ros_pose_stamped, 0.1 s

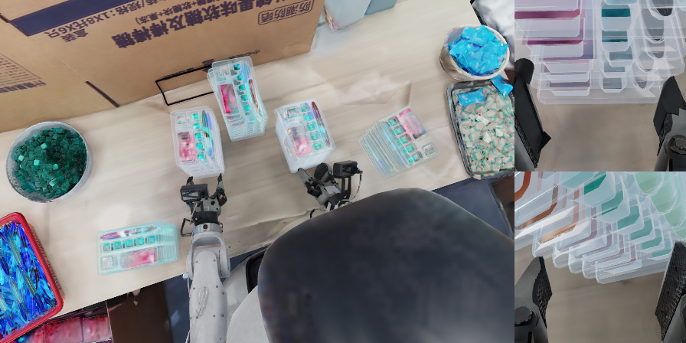R 326 -143 66, 92 21 -33, -1 -82 -57, 70. L 394 145 51, 93 -19 -33, -20 -98 0, 71. Camera 193 54 1024, 18 -6 -98, -31 -95 0
right_pose: {position: {x: 0.3261, y: -0.1432, z: 0.0660}, orientation: {x: -0.799, y: 0.169, z: -0.523, w: 0.245}}
right_gripper: {position: 0.0705}
left_pose: {position: {x: 0.3937, y: 0.1453, z: 0.0506}, orientation: {x: 0.811, y: -0.079, z: 0.577, w: 0.058}}
left_gripper: {position: 0.0715}

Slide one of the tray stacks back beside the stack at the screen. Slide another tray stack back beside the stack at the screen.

right_pose: {position: {x: 0.3588, y: -0.1427, z: 0.0644}, orientation: {x: -0.810, y: 0.124, z: -0.539, w: 0.197}}
right_gripper: {position: 0.0658}
left_pose: {position: {x: 0.4157, y: 0.1445, z: 0.0517}, orientation: {x: 0.810, y: -0.089, z: 0.576, w: 0.066}}
left_gripper: {position: 0.0711}
